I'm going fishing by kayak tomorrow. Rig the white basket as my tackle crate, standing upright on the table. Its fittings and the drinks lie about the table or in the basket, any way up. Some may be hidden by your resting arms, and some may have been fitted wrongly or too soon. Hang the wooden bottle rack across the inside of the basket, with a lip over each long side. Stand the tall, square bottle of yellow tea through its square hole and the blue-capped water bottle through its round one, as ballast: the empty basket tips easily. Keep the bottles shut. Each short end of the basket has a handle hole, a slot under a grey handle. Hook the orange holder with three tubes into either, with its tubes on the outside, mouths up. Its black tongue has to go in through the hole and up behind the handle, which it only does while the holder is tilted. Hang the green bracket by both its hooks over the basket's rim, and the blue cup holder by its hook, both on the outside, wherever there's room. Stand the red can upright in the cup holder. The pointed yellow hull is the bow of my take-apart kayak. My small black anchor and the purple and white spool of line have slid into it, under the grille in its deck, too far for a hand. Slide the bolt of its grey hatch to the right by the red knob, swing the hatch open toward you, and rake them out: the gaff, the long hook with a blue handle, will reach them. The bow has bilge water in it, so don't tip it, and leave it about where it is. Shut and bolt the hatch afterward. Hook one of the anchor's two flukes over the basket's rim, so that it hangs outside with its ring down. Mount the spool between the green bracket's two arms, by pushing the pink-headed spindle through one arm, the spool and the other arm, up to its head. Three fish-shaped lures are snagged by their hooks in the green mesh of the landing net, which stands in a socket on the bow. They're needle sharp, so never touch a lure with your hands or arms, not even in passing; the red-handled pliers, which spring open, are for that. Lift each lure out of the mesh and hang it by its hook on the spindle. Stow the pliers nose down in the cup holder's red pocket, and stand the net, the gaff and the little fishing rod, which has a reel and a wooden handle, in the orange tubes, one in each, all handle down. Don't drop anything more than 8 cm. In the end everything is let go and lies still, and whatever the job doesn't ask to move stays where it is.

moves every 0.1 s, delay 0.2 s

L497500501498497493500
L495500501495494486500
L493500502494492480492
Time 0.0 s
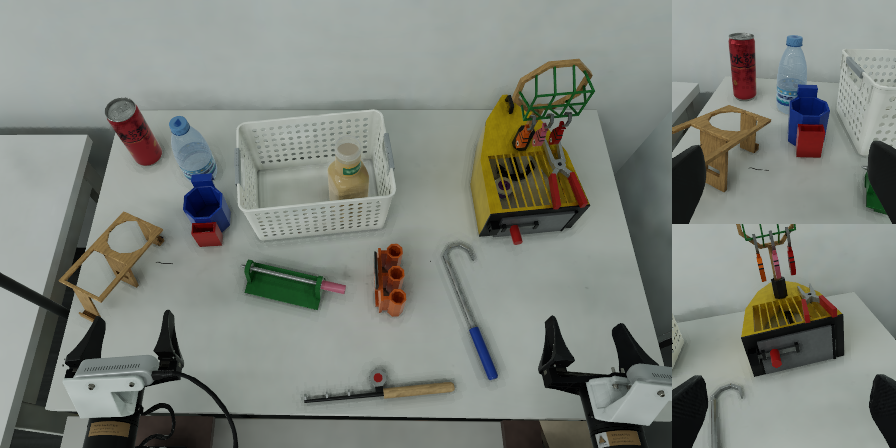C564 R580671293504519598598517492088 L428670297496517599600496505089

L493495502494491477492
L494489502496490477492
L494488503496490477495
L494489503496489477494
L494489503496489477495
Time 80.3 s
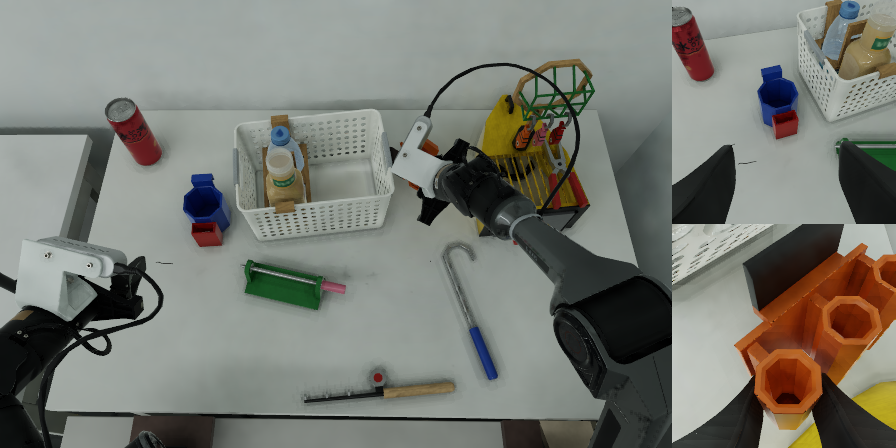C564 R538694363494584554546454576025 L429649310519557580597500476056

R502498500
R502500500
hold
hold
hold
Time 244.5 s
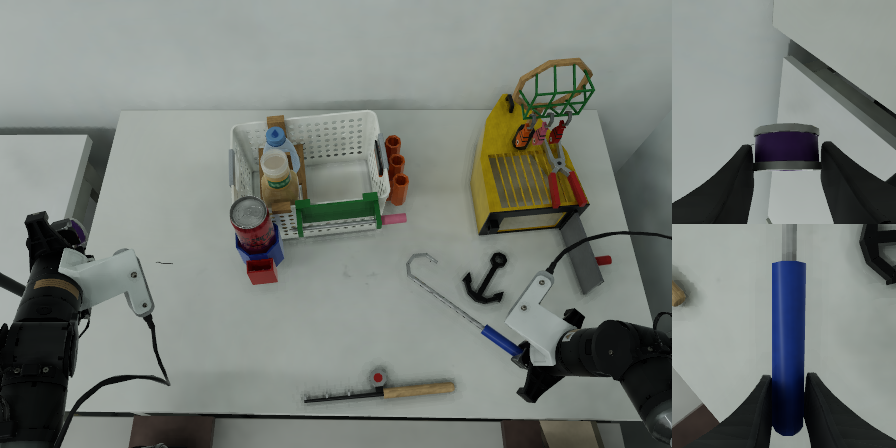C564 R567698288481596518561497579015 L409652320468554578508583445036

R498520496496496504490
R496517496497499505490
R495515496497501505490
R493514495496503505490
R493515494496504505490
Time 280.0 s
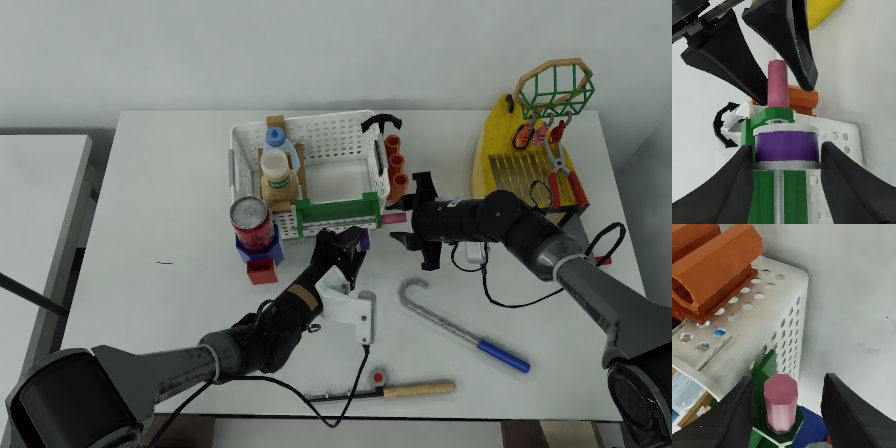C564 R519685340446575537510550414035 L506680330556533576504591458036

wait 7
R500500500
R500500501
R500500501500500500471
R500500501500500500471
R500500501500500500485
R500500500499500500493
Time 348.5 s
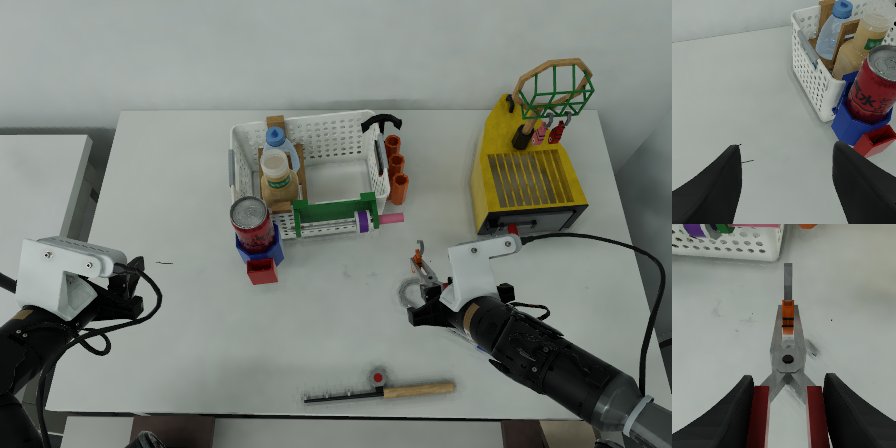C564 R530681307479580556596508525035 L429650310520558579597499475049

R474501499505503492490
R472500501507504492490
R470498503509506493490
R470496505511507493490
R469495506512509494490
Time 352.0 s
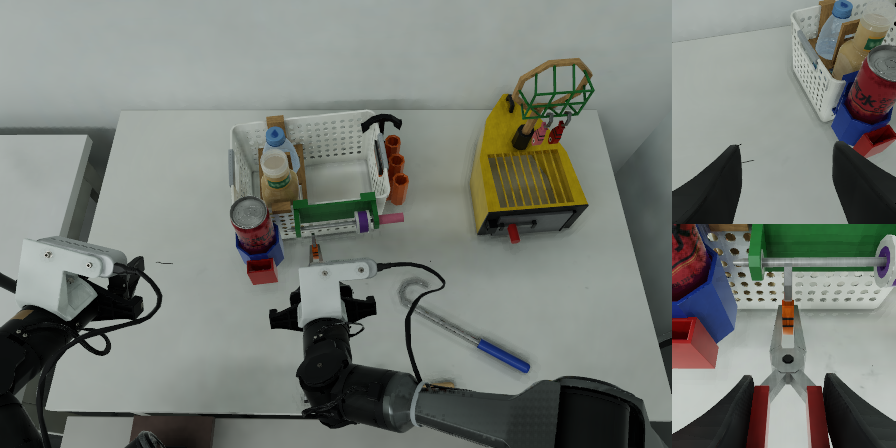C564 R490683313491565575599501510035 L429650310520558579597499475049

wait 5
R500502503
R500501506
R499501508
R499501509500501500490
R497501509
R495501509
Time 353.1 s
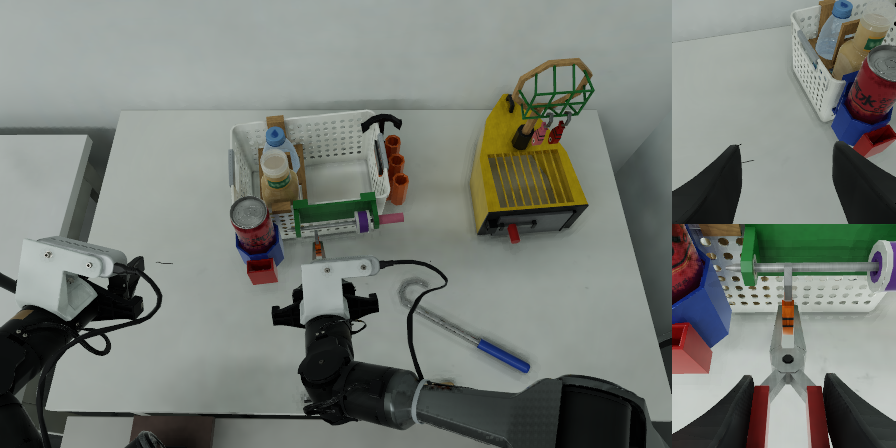C564 R491683314492565576600501509035 L429650310520558579597499475049

R495501509
R495502509
R494502509
R493502508
R493501506
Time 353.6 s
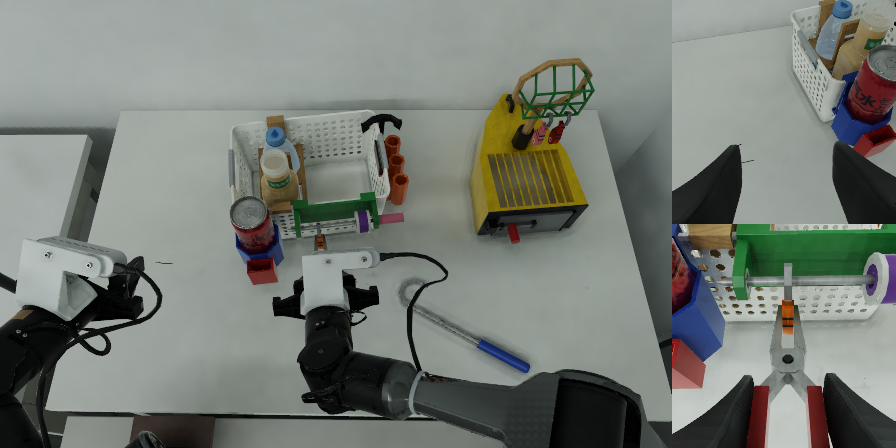C564 R491683317494565576600500508035 L429650310520558579597499475049

R494501504
R494501502
R494501502
R494501501
R494501501
R495502501
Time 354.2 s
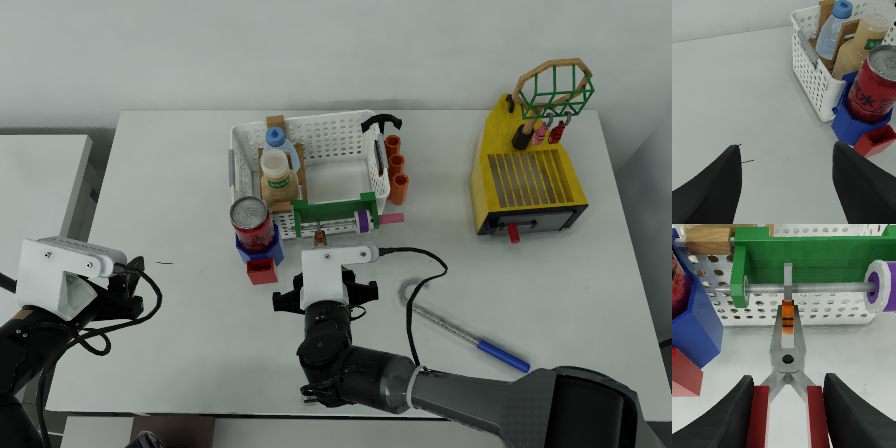C564 R491683319494565576600500508035 L429650310520558579597499475049

R497501501
hold
hold
hold
hold
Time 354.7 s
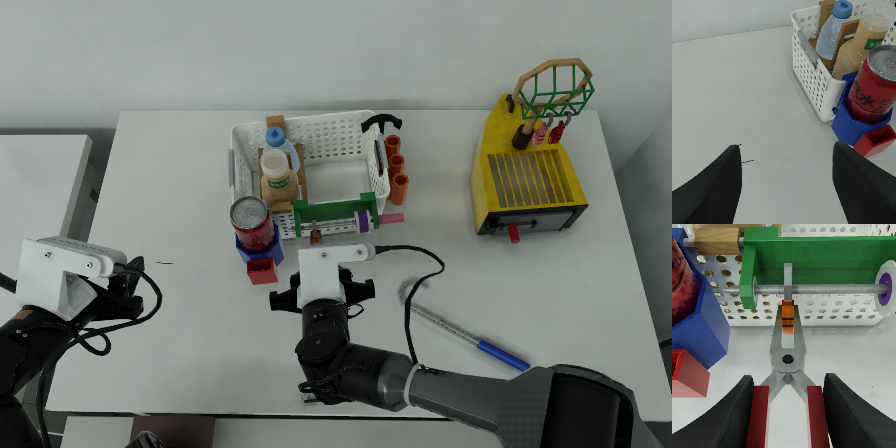C564 R490683319492565576600501510035 L429650310520558579597499475049

R500502500
R500505500
R500507500
R500508500
R501508500
R502509499
R503507499
R503505499
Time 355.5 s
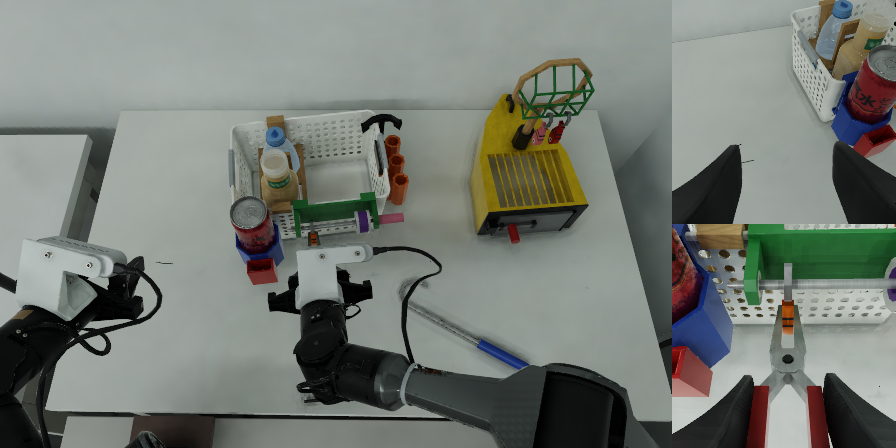C564 R489685319491565576599502510035 L429650310520558579597499475049

R503504499
R503503499
R503503499
R502503499
R501501499
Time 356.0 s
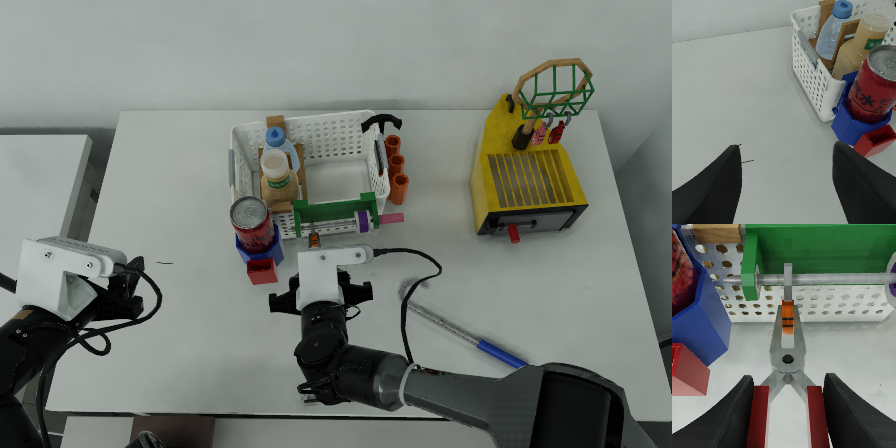C564 R489686319492565576600502510035 L429650310520558579597499475049

R501501500
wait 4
R500500500500500500514
R500500500500500500505
hold
hold
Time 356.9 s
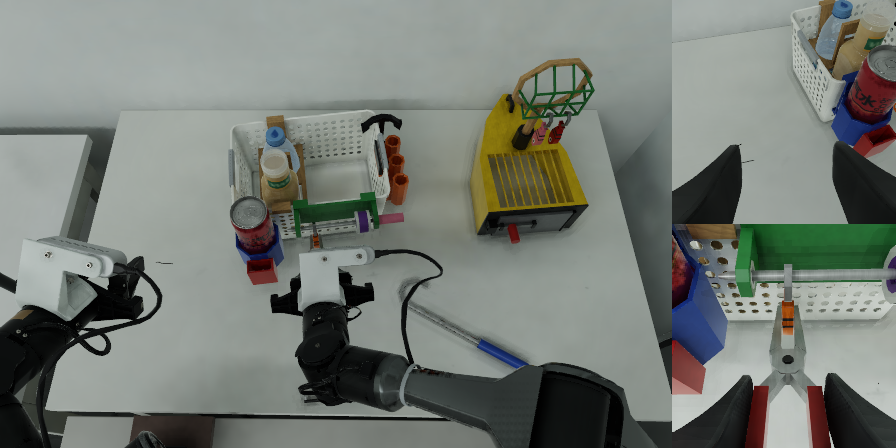C564 R490687319492565576600501509045 L429650310520558579597499475049

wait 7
R501498495
R501496491
R502494488
R502491486
R504485485
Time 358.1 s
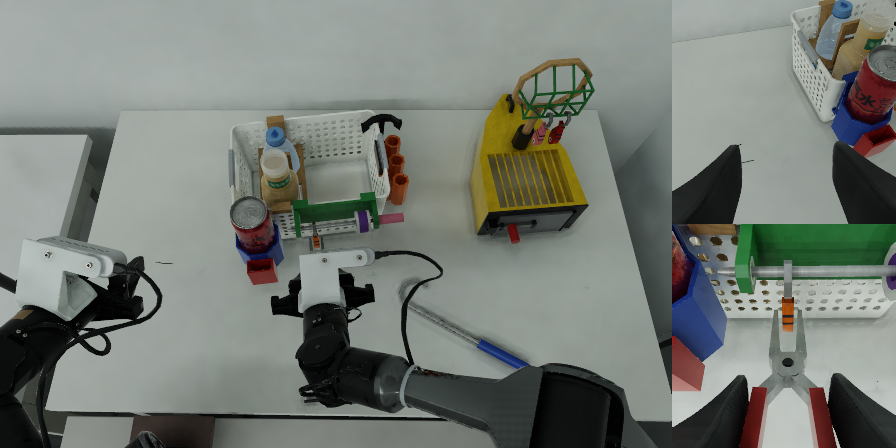C564 R490687318492565575599501510042 L429650310520558579597499475049

R506480484
R508473481
R509468478
R520467476497502499500
R529469475494503499500
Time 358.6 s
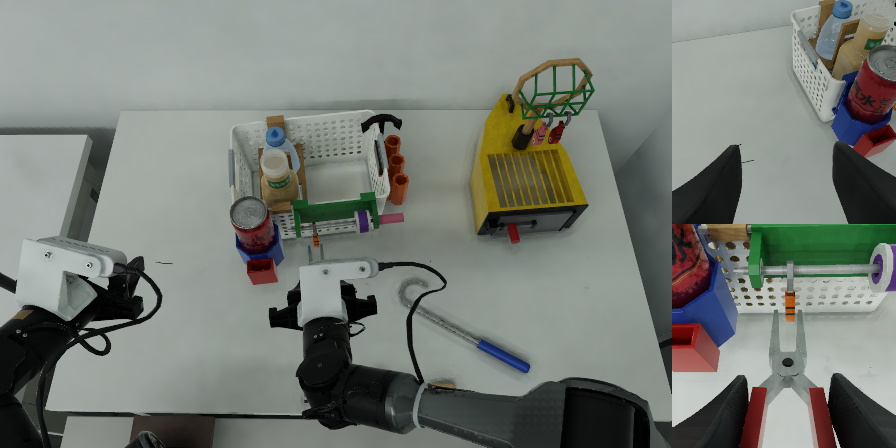C564 R490680312491565576600502510042 L429650310520558579597499475049

R537478478491503499500
R543489483490503497500
R544497485489502497500
R544502488488501496500
R544504490487500496500
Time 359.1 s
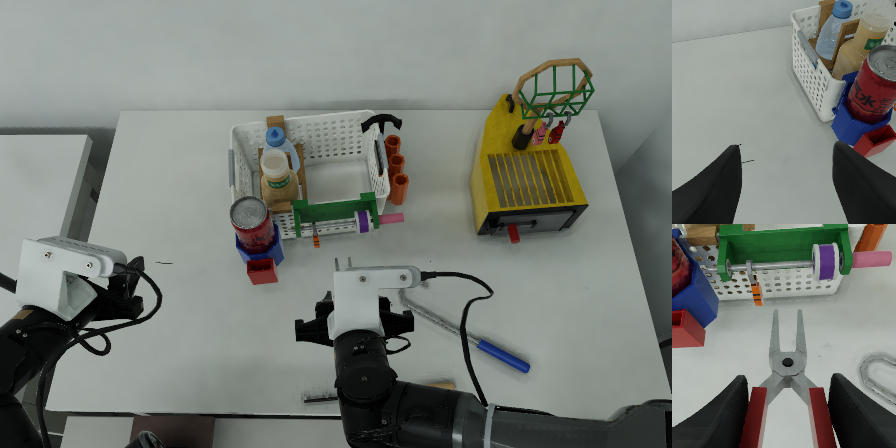C564 R504669302494572569600504505042 L429650310520558579597499475049

R543506490486499496500
R529507492489499497500
R527509493488497498500
R530512493486495499500
R528512494486495499500
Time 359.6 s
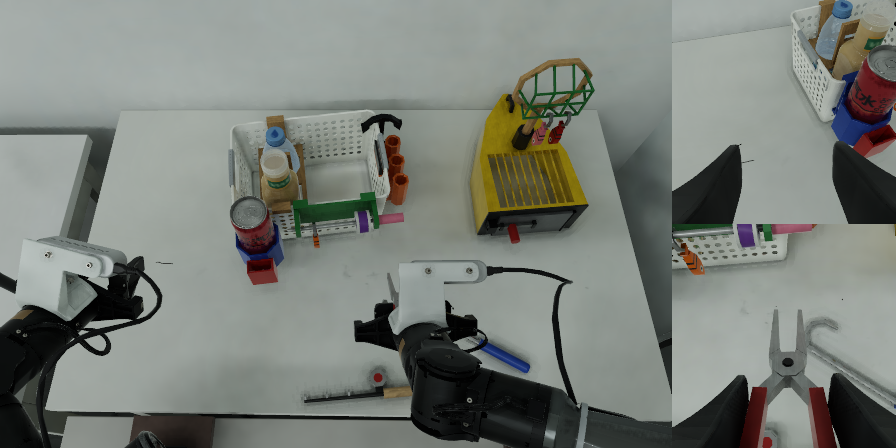C564 R520668299497581558600503502042 L429650310520558579597499475049

R524511497487492502500
R519510501488491505500
R515507509492489508500
R510503516495489510500
R506499526500490511500
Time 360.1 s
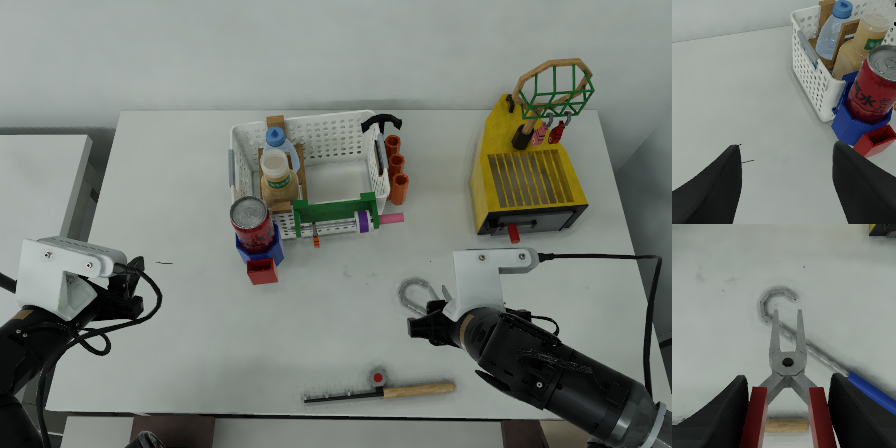C564 R537669297495590544600503506042 L429650310520558579597499475049

R505495534505491512500
R497496527505493510500
R498494531508495509500
R501491536510497509500
R505489542512498510500
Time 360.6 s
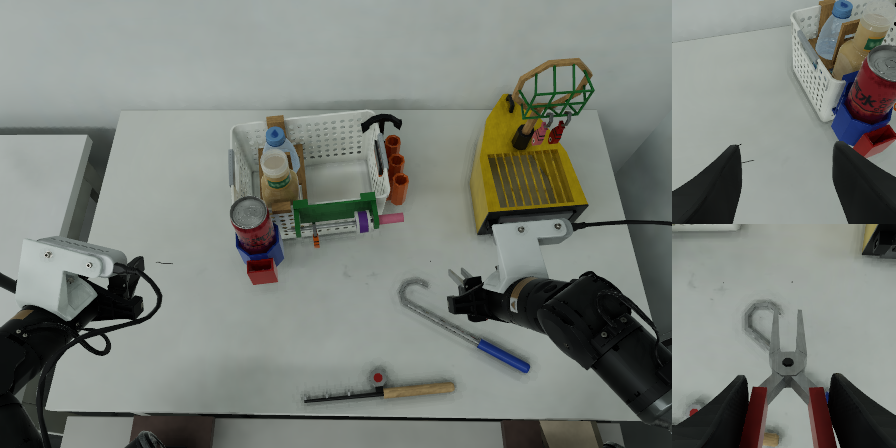C564 R546669305485589542598510515042 L429650310520558579597499475049

R508489544513499508500
R510489545513501507500
R513489547514502506500
R505490539511502507500
R507489540512503506500
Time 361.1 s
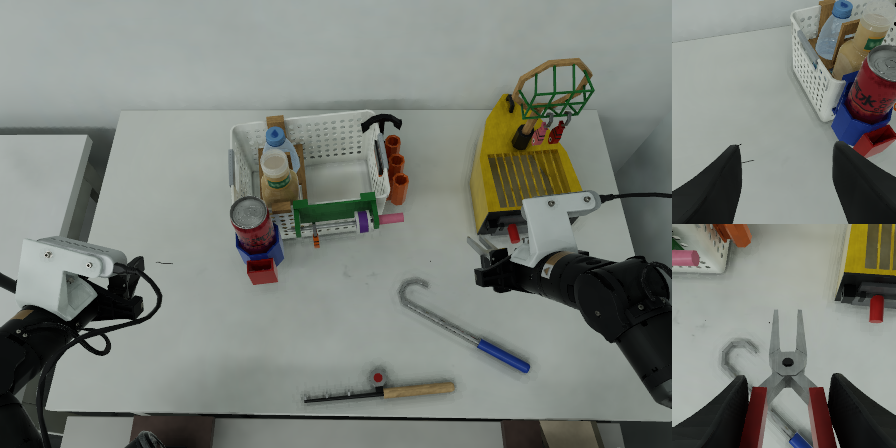C564 R555666316482584551598509518042 L429650310520558579597499475049

R512487543514504505500
R519484548516505504500
R512485541514505505500
R515486541514506504500
R520486543514507504500
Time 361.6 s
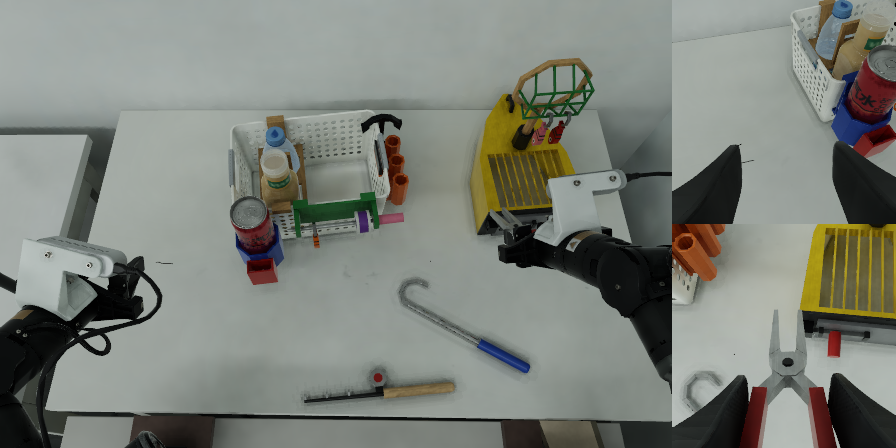C564 R564665326486579560598504517042 L429650310520558579597499475049

R525486546515508503500
R517485540514506504500
R515487538513507504500
R514488536512507504500
R515488536512508503500
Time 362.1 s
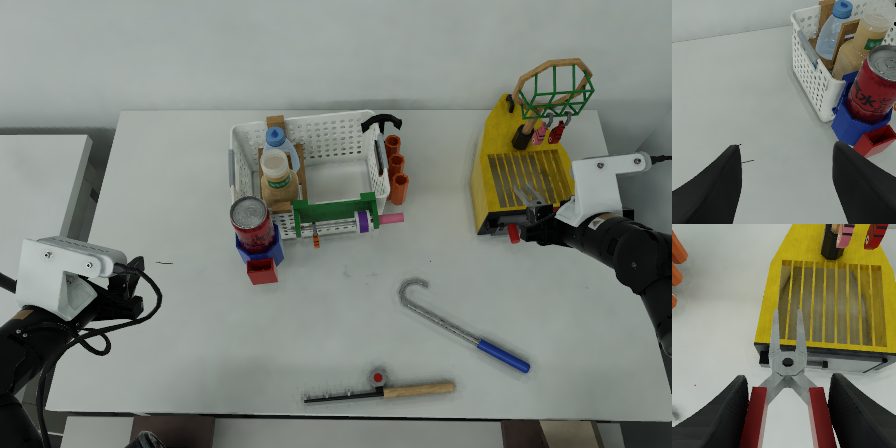C564 R573665334491575565599501514042 L429650310520558579597499475049

R514487534512507503500
R511486530512507504500
R509487529512506504500
R507488528511506505500
R507488528511506505500
